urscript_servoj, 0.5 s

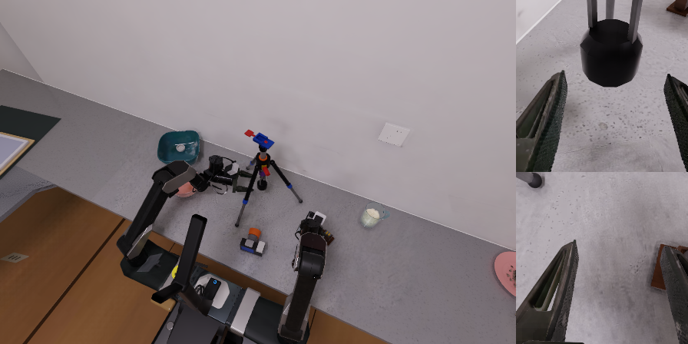R joints 9 107 -24 -54 -11 12, 393 -289 88, 83 -3 -56, -9 -99 -8, 51. L joints -20 134 -67 -57 -50 13, 453 28 122, 29 -95 -14, -96 -29 0, 63. Camera -161 -277 1152, 54 24 -81, 41 -91 0
servoj([0.1590, 1.8673, -0.4212, -0.9501, -0.1897, 0.2016]) # right
rq_move(107) # right
servoj([-0.3495, 2.3382, -1.1643, -0.9869, -0.8695, 0.2271]) # left
rq_move(74) # left

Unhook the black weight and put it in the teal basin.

servoj([0.2302, 1.8661, -0.5022, -1.0057, -0.0442, 0.1310]) # right
rq_move(106) # right
servoj([-0.3764, 2.3768, -1.2437, -0.9504, -0.8455, 0.2212]) # left
rq_move(72) # left
